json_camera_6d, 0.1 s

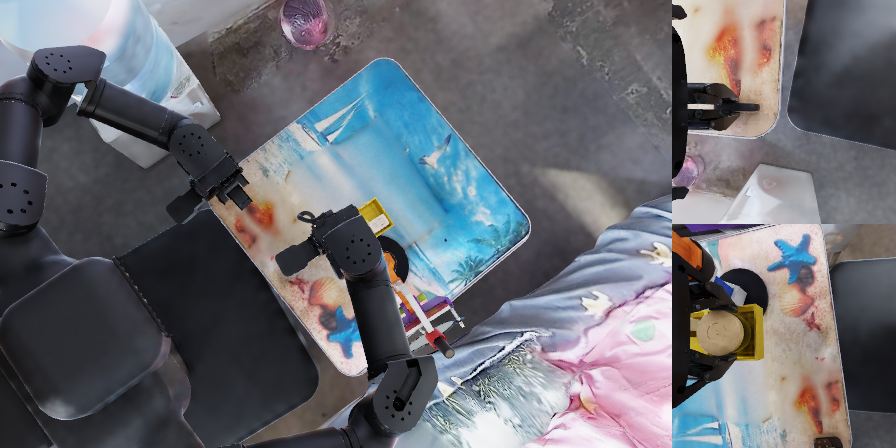R 8 35 1364, 2 10 99, -51 -86 10, 52. L -241 -81 1495, 1 12 99, -66 -75 10, 11. Camera 1497, 0 -12 -99
{"right": {"position": [0.008, 0.035, 1.364], "rotation": [-0.861, 0.507, -0.037, -0.508, -0.855, 0.100], "gripper": 0.052}, "left": {"position": [-0.241, -0.081, 1.495], "rotation": [-0.753, 0.654, -0.075, -0.658, -0.747, 0.095], "gripper": 0.011}}

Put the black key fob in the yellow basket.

{"right": {"position": [0.009, 0.035, 1.369], "rotation": [-0.860, 0.509, -0.039, -0.510, -0.854, 0.101], "gripper": 0.012}, "left": {"position": [-0.241, -0.081, 1.495], "rotation": [-0.753, 0.654, -0.075, -0.658, -0.747, 0.095], "gripper": 0.000}}
